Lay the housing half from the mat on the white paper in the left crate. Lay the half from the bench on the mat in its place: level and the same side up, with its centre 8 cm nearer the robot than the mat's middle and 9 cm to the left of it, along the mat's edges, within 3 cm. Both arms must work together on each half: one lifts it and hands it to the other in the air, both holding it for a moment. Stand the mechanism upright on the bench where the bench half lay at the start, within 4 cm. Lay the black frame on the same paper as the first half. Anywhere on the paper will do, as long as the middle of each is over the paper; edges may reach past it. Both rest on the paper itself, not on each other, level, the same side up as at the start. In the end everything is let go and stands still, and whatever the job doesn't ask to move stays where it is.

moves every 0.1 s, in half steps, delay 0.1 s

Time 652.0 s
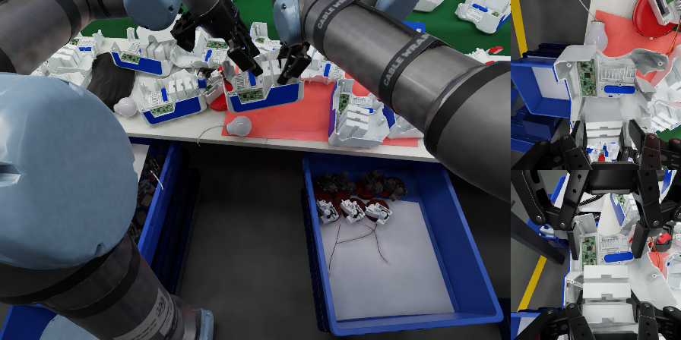C563 R499646384452586483490514599059 L491639383549587493491513599068

L526546494
L520538497
L513524497
L509516498
L504508499
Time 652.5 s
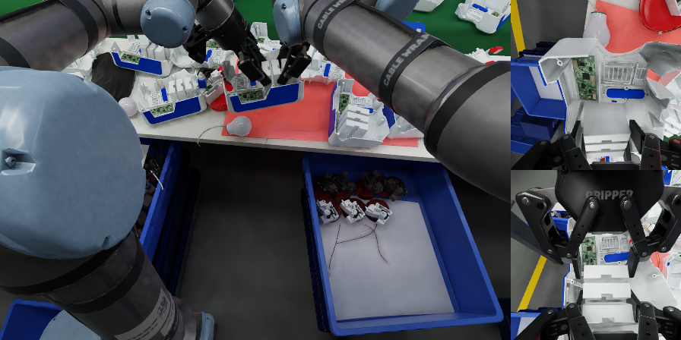C563 R499646384452586483490514599059 L494645382549587493491513599068

L503504500
hold
hold
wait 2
L500500500500500500460
L500500500500500500460
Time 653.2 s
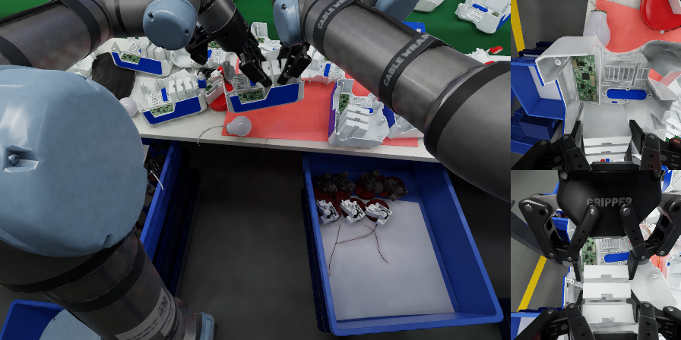C563 R499646383452586483490514599059 L494646382549587493490514599068

L500500500500500500460
hold
L499500498500500500460
L499500498500500500460
L499500498500500500460
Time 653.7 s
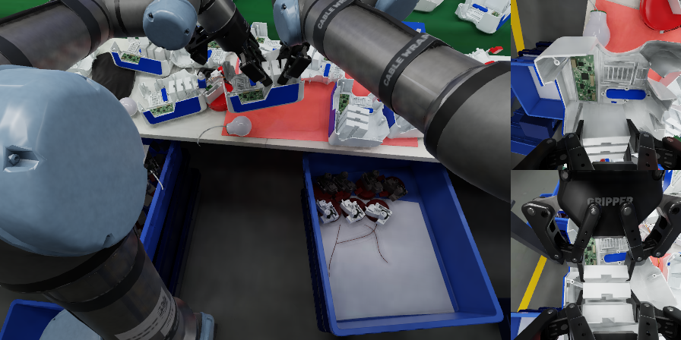C563 R499646383452586483490514599059 L494646383549587493490513599059

hold
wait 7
R501500502500500500514
R501500502500500500509
R501500502500500500509
R500500500500500500509
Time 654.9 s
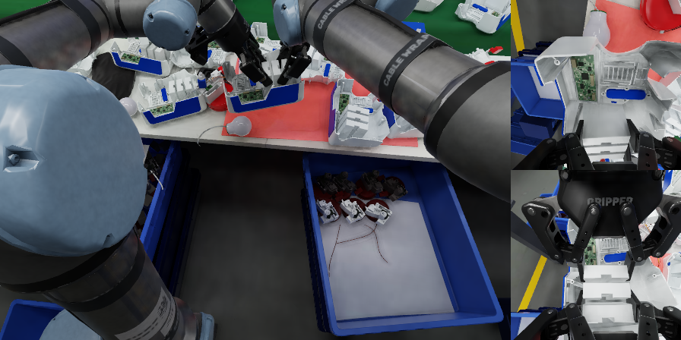C563 R499646383452586483490514599063 L494646382549587493490514599059

hold
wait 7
R509482505
R519464508
R534438511
R547418516
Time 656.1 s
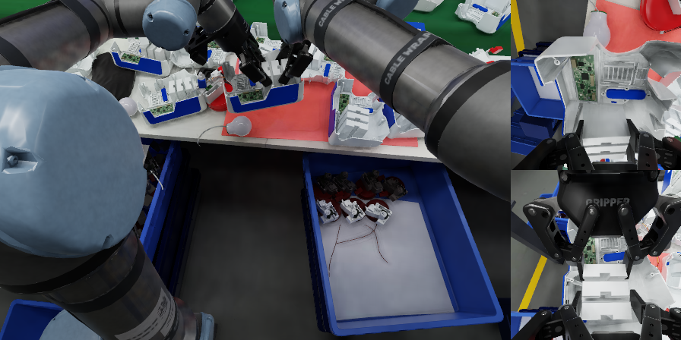C563 R501644384452586483490514599068 L494646382549587493490513599059

R549410517 L475500494
R548412515 L450500489500498500490
R537434511 L406500478500494500490
R525456506 L371500470500492500490
R515474503 L336500462500490500490
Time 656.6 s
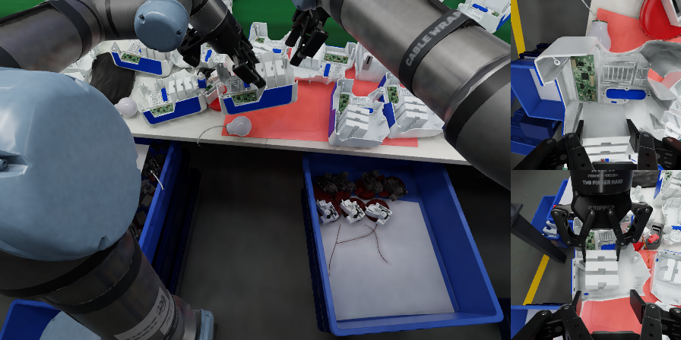C563 R507633386452586483490514599068 L487646381549587494489513599059

R508486501 L315500458500490500490
R503492500 L302500454500490500490
R503494500 L295500452500490500490
R500496500 L291500450498490501490
L291500450498488501490
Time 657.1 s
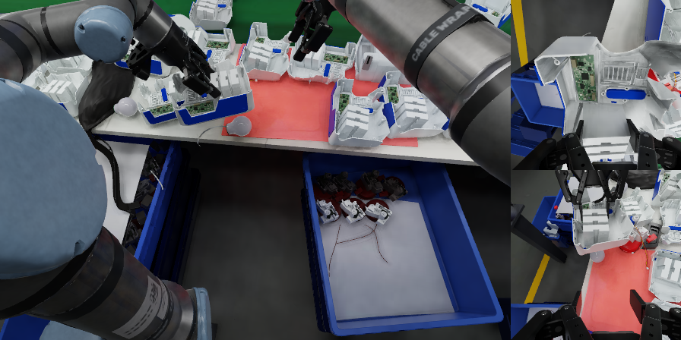C563 R508631386452586483490514599068 L458646375549587496484513598059

L289500449498488501490
L289500449498488501490
L289502449500488500490
L289504449500490500490
L291512450500490500490
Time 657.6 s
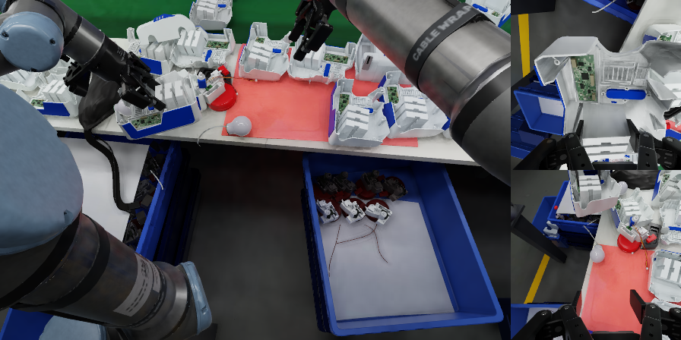C563 R508631386452586483490514599068 L426646367549587499478514596059

L291520450500490500490
L292528452500490500490
L292536452500488500490
L292542452498488501490
L292546452498488501490
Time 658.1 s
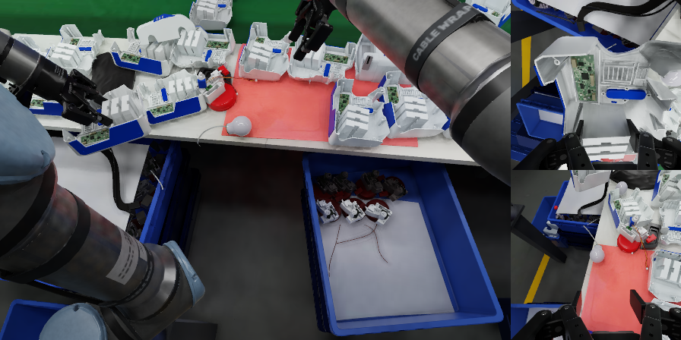C563 R508631386452586483490514599068 L397649361549587501473514595059

L292548452498488501490
L292548452500490500490
L292548452500490500490
L292548452500490500490
L292548452500490500490
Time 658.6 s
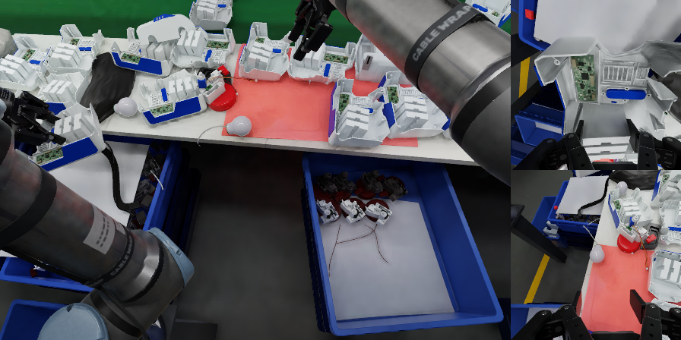C563 R508631386452586483490514599068 L363656353548587504467514593059

L292550452498490501490
L307564455498490501490
L323576458497490500490
L360606466499492498490
L390634475500494500490
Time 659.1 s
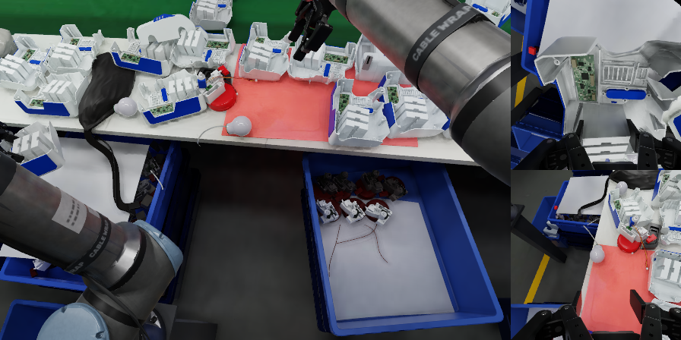C563 R508631386452586483490514599068 L336664347548588506462514591059

L429664485
L457688491
L481698495
L492700496
L499682498
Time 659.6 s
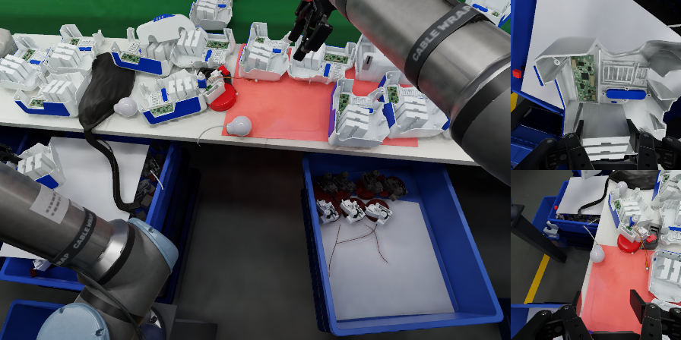C563 R508631386452586483490514599068 L325691345548588507460514591059

L502664499
L502628499
L502598499
L502564499
L502540499
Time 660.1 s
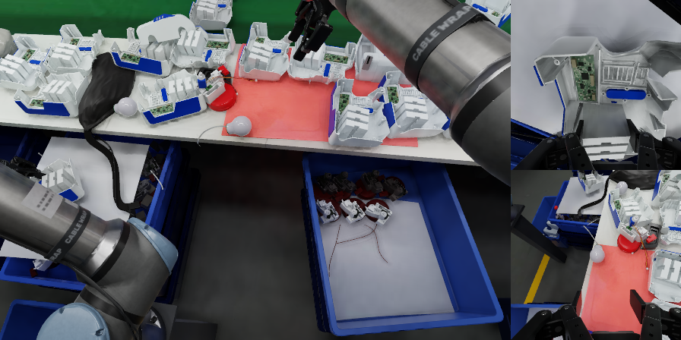C563 R508631386452586483490514599068 L325712345548588507460514591059

L502522499
L502512499
L502506499
hold
hold
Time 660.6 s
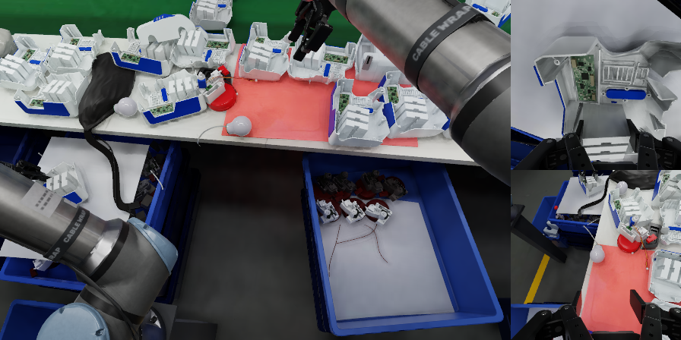C563 R508631386452586483490514599068 L325715345548588507460514591059

hold
hold
hold
hold
hold
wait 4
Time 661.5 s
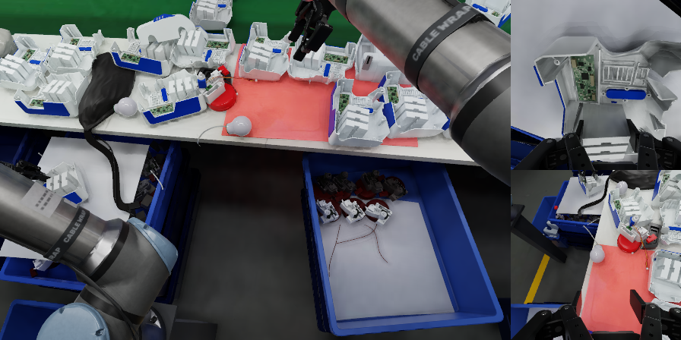C563 R508631386452586483490514599068 L325714345548588507460514591059

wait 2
L500504500
L500506500
L500508500
L500508500
L500510500
L502510499
L500512500
L500512500
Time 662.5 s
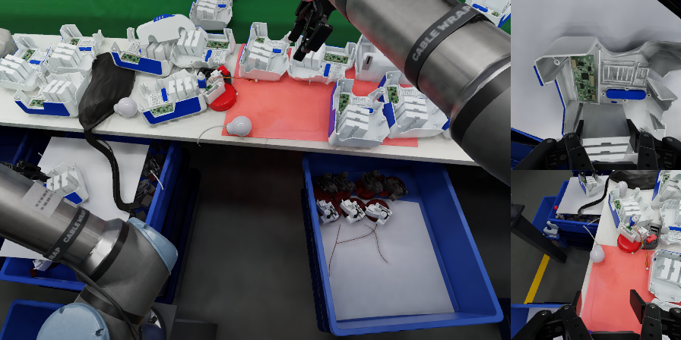C563 R508631386452586483490514599068 L325715345547588507460514591059

L500512500
L500500500
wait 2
L502496499
L502494499
L502492499
L500494500
L500496500
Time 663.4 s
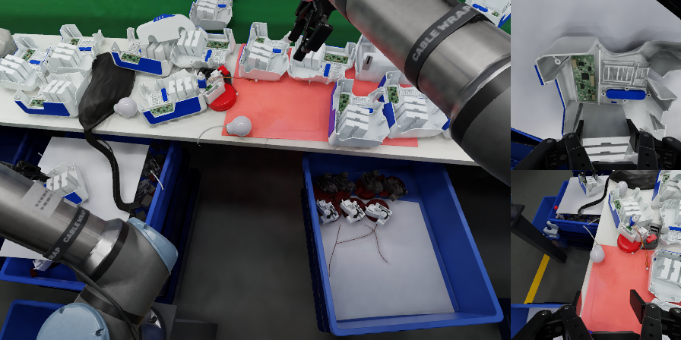C563 R508631386452586483490514599068 L325715345548588507460514591059

hold
hold
hold
L500498500500500500514
L500498500500500500509
L500498500500500500509
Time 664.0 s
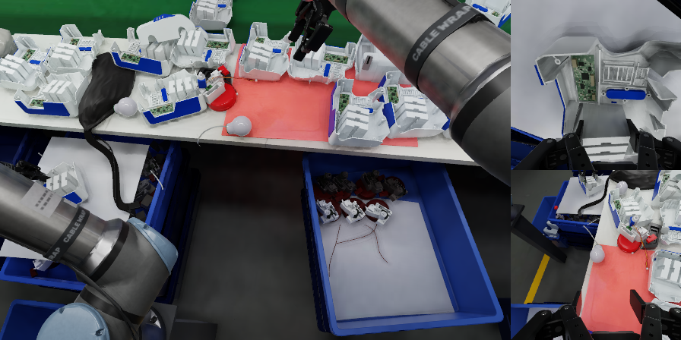C563 R508631386452586483490514599068 L325715345548588507460514591059

L500500500500500500509
L500500500500500500509
hold
hold
hold
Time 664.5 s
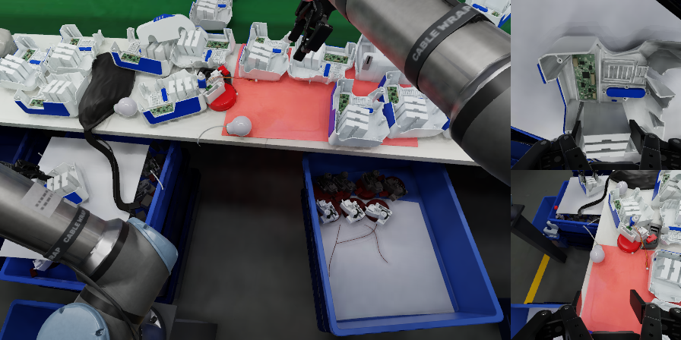C563 R508631386452586483490514599068 L325714345548588507460514591068

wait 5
L492484499
L482466497
L476434499
L473406501
L493380513
L513362526500504500500
L549350542
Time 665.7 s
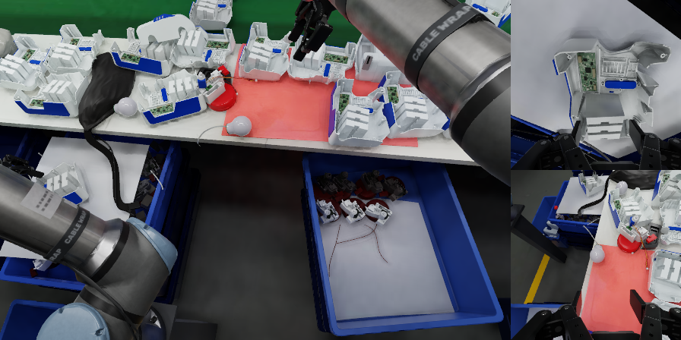C563 R508631386452586483490514599068 L322704345548588507460514591068

L579342557500506500500
L601336565500506500500
L615334569500508500500
L625342576500508500500
L634350580500508500500
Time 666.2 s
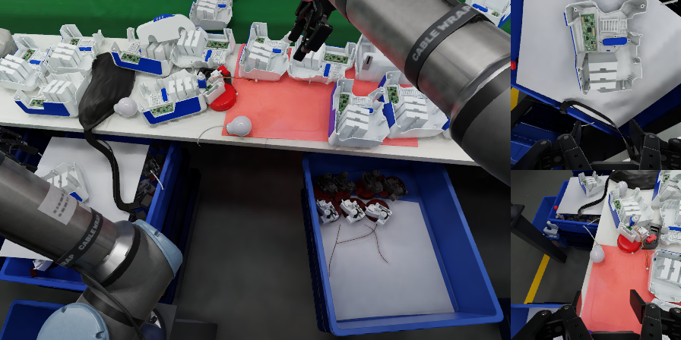C563 R508631386452586483490514599068 L333681353548588505463515592068

L644376587500508500500
L656400592500508500500
L668430601500510500500
L678452606502510499500
L684468611502510499500
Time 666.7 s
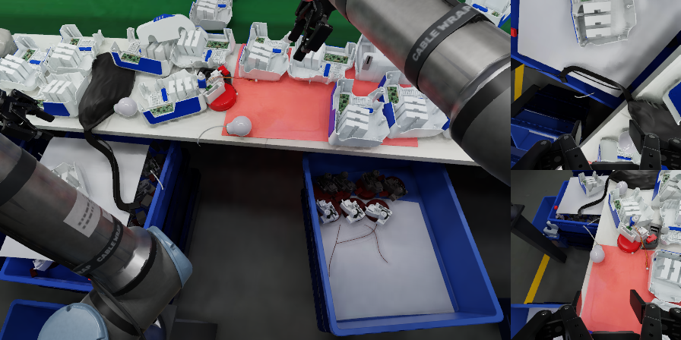C563 R508631386452586483490514599068 L358663368548588503468515594068

L687478614502510499500
L688482616500512500500
L689484615500512500500
L689488615500512500500
L689490615500512500500
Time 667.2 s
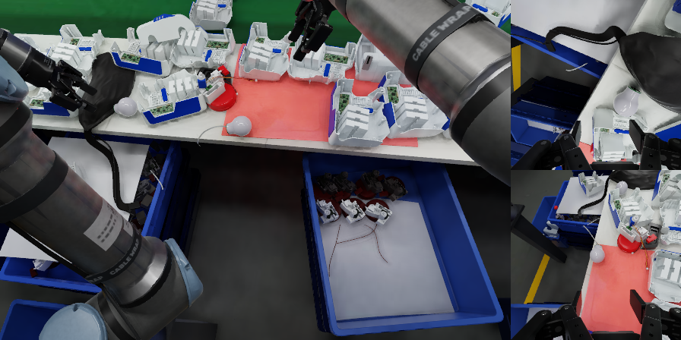C563 R508631386452586483490514599068 L386660385548587500473514595068

L680496606500510500500
L673502600500510500500
L644510580500508500500
L618518561
L580516539
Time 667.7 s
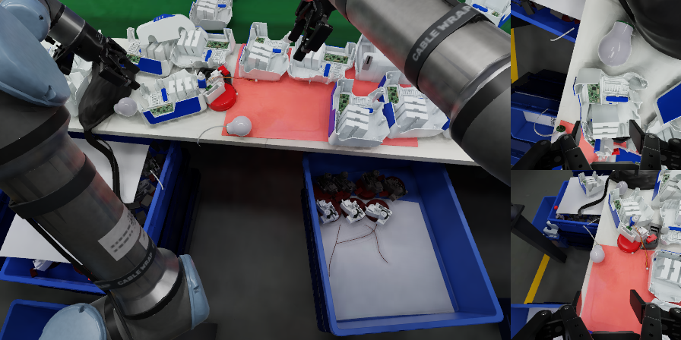C563 R508631386452586483490514599068 L410660400548588498478514597068

L550514524
L528508513
L513504507
L508502504
L504502502
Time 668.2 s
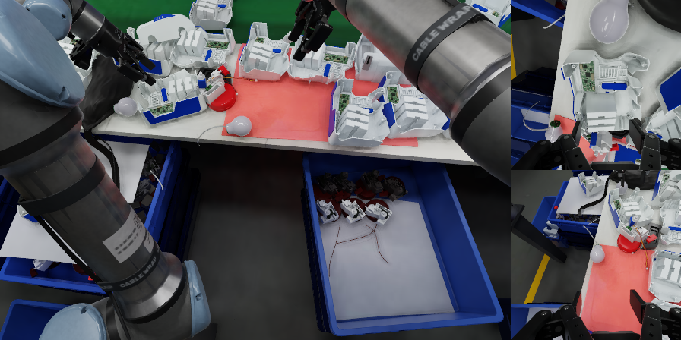C563 R508631386452586483490514599068 L416661403548588498479514597068

hold
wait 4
L506512498
L512522496
L523540494
L531556491
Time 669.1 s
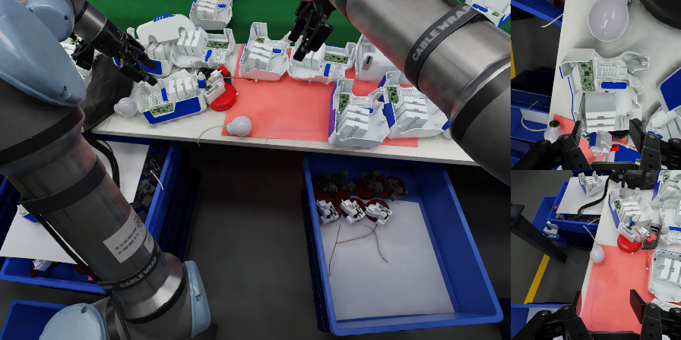C563 R508631386452586483490514599068 L417662403548588498479514597068

L537564491
L539570491
L538568493
L536562494
L529550495
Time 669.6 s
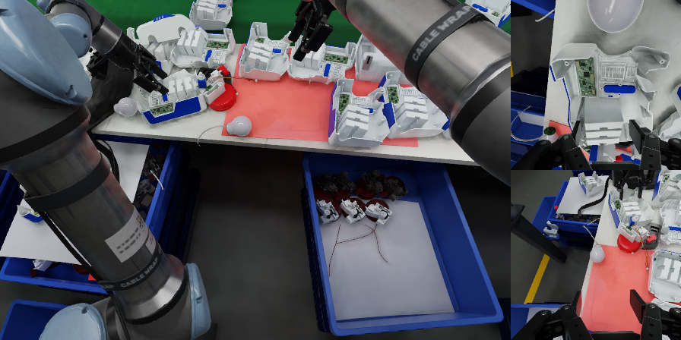C563 R508631386452586483490514599068 L422671402548588498479514597068

L523540497
L516528497
L509518498
L506510498
L503506497
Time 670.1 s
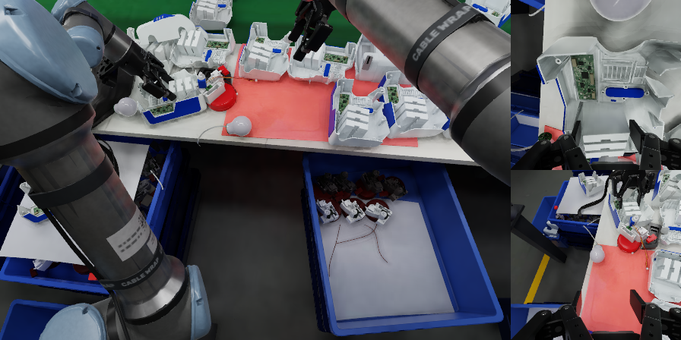C563 R508631386452586483490514599068 L425677402548588498479514597068

L503504497
hold
hold
hold
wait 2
L498498501502500499460
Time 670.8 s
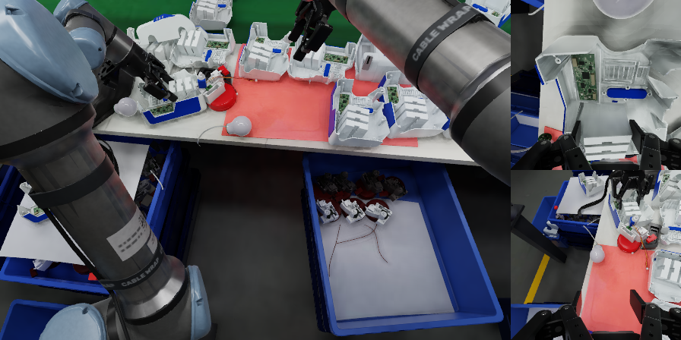C563 R508631386452586483490514599068 L426678402548588498479514597068

L498498501502500499460
L498498501502500499460
hold
L497498500500500500460
L497498500500500500460
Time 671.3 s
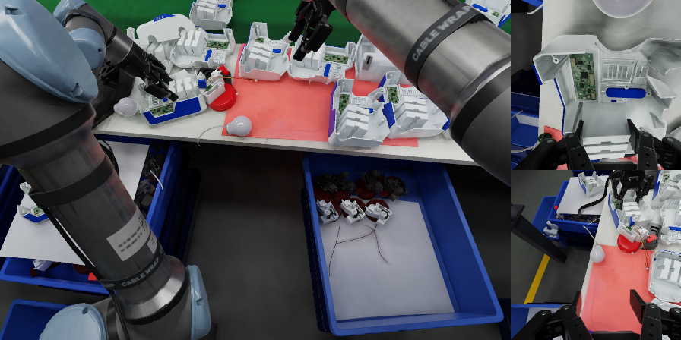C563 R508631386452586483490514599068 L426678402549587498479514597059

L498498501500500500460
L500498500
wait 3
L496496498
L491496495
L480490488
L472486481
L470472478
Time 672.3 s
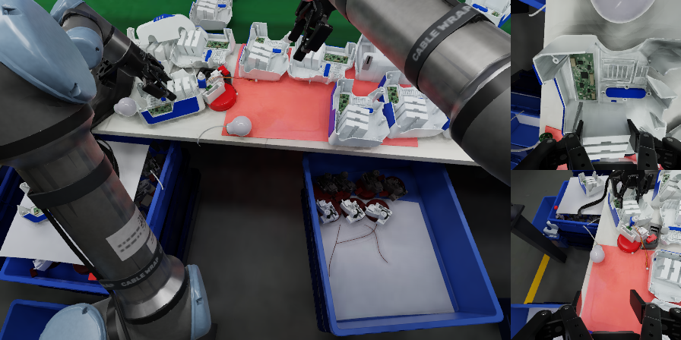C563 R508631386452586483490514599068 L425677401549587498479514597059

L470458478
L476428483
L484400487
L492370486
L497348484
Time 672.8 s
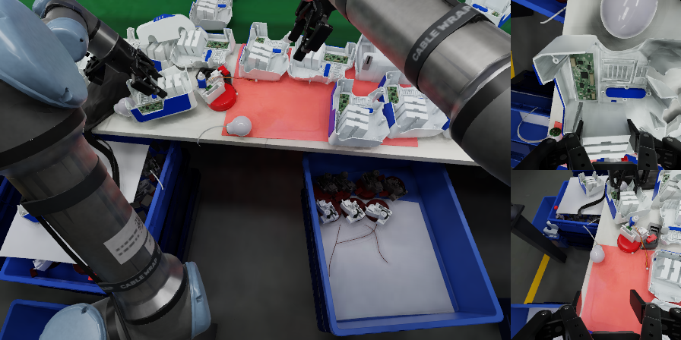C563 R508631386452586483490514599068 L421668399549587498479514597059

L521350475
L543360468500502500490
L586394464500504500490
L625424461500506500490
L660458463500508500490
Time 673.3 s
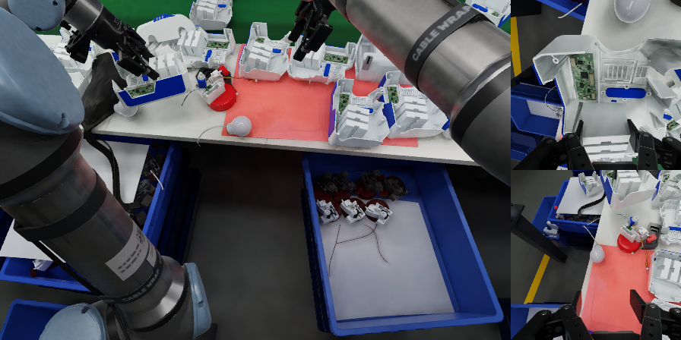C563 R508631386452586483490514599068 L427646395549587498480514597059

L685482462500508500490
L700496462500508500490
L709504463500508500490
L712508463500510500490
L713510462500510500490
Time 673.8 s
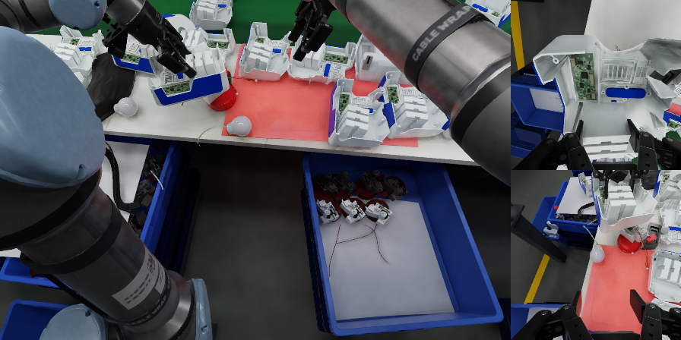C563 R508631386452586483490514599068 L455644389548587496484514598059

L709510463500510500490
L703510465499508498490
L677510468499508498490
L654512471499506498490
L607510480
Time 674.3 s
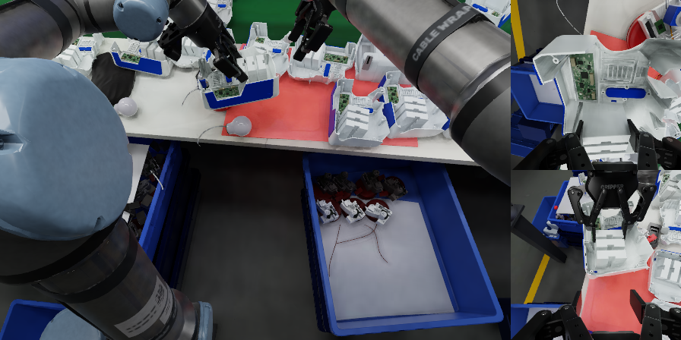C563 R508631386452586483490514599068 L485645384548587493489514598059

L570506488
L539506494
L520504497
L510504500
L504504499
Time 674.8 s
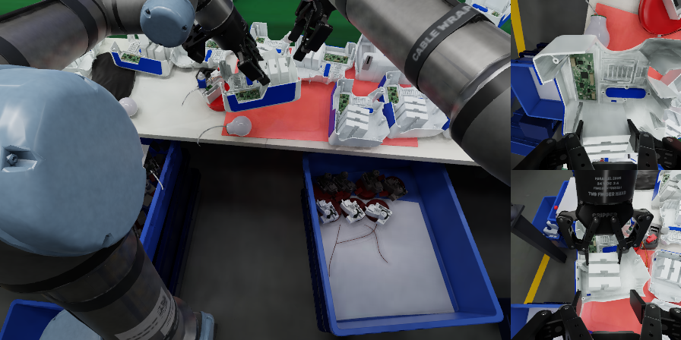C563 R508631386452586483490514599068 L493645383548587493490514599059

hold
hold
hold
hold
hold
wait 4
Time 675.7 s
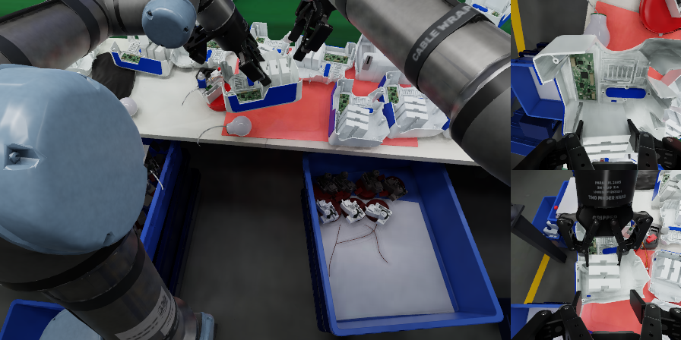C563 R508631386452586483490514599068 L493646383548587492490514598059

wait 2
R493510498
R485520497
R472536494501498502500
R463550492
R457562488
R456568487
R459566487
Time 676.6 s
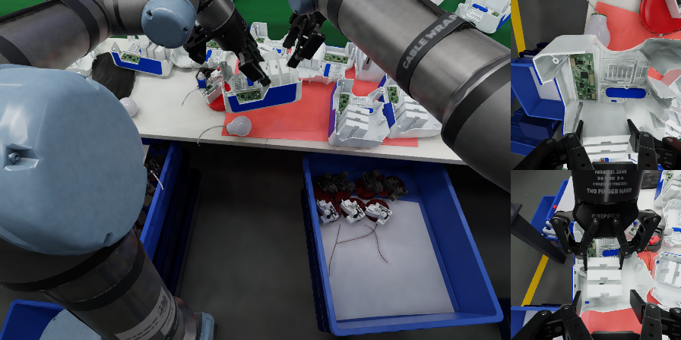C563 R503637385452586483490513599068 L493646383548587493490514598059

R463562489
R471550490
R475540492
R485528494
R489518496
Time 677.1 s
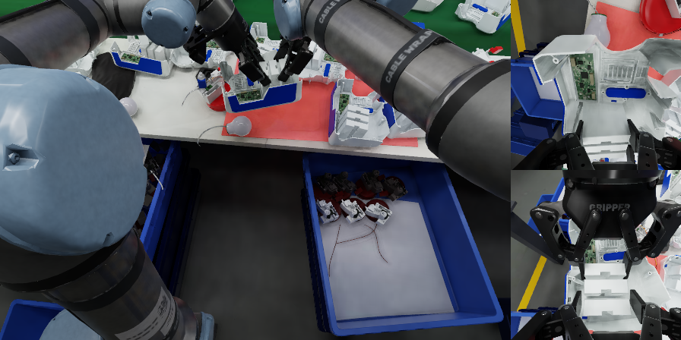C563 R499644384451586483489513599068 L493646383548587493490514598059

R493512498
R496506498
R499504498
hold
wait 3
R500500500500498500460
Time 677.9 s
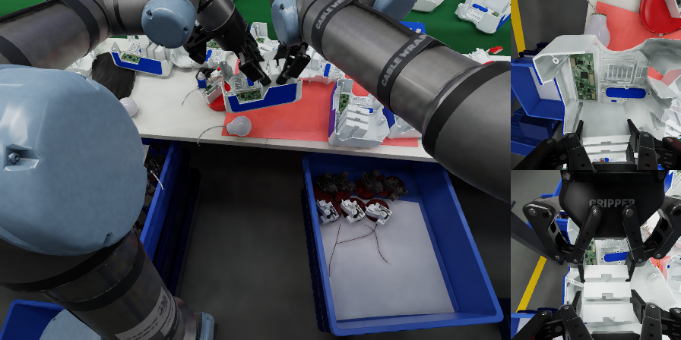C563 R498646384451586483489513599068 L493646383548587493490514599059

R500500500500498500460
R500500500500498500460
hold
R498498501500500500460
R498498501500500500460
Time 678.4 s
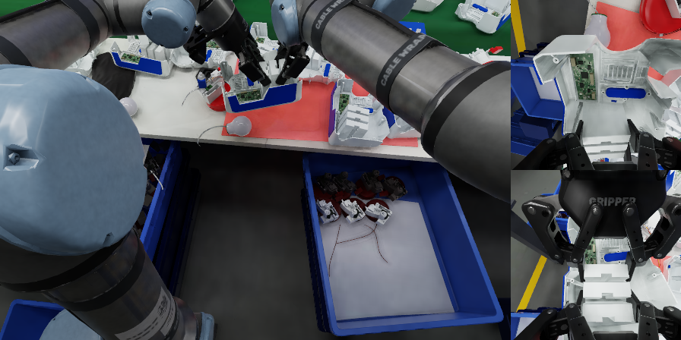C563 R498646383452586483489513598059 L493646383548587492490514598059

R498498501500500500460
hold
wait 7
L501500502500500500514
L501500502500500500509
L501500502500500500509
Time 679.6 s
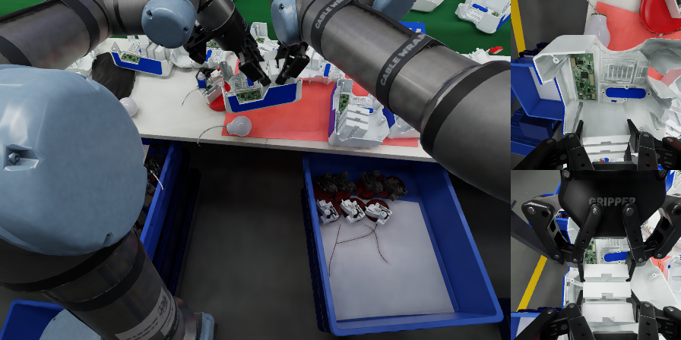C563 R498646384452586483489513598059 L493646383548587493490514599059

L500500500500500500509
L500500500500500500509
hold
hold
hold
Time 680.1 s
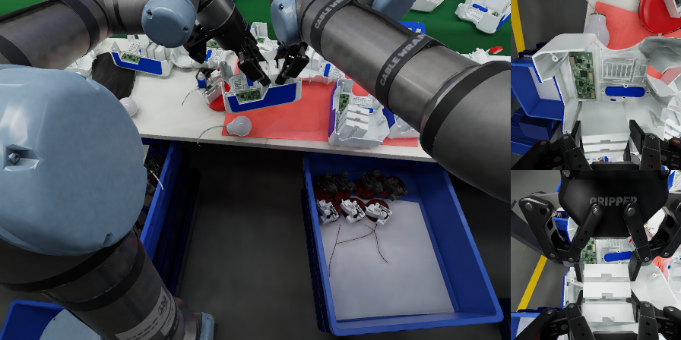C563 R498646384452586483489513598059 L493646383548587493490514598068

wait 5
L491484502
L481466502
L462440507501498502500
L449418513501496502500
R513504500500512500490 L426416523500488510512
R523508500500524500490 L410420531498478517512
R546516499498546501490 L387442545497462531512
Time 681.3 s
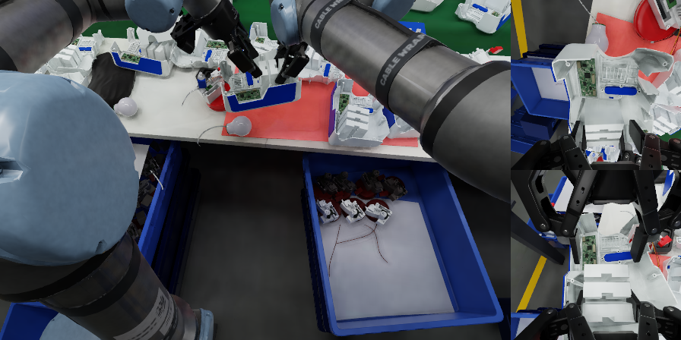C563 R498646384451586484491513599059 L486636384546588493487514598068

R563524498498562501490 L370462556494450541512
R573540498498572501490 L356482564492438550500
R577554497497578500490 L347496572491432556500
R569582496497568500490 L350508575491430559500
R559606496497558500490 L354518574492430557500
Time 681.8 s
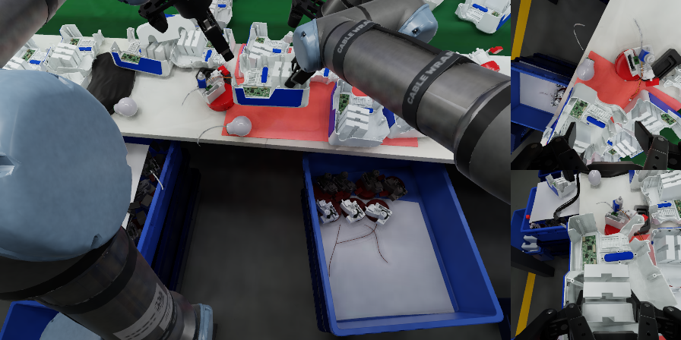C563 R508652384448586501524514596059 L466633393525597500456511589080

R540626496498538501490 L380534568493440549500
R526638497498524501490 L405548561494450541500
R515630496498512501490 L442570552497464528500
R507614497500506500490 L474588544498478520500
R505588496 L498598535499488511500
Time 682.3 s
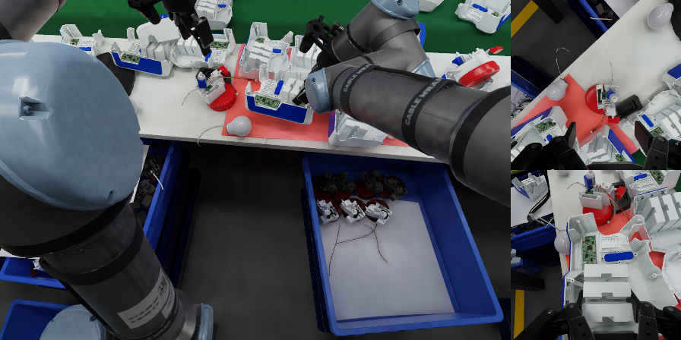C563 R512669384448585509539514591059 L451640402503600500432502574080

R505566496 L512604531499494506500
R503544497 L517596525
R503528497 L519584521
R503518497 L514560514
R502512496 L510538510
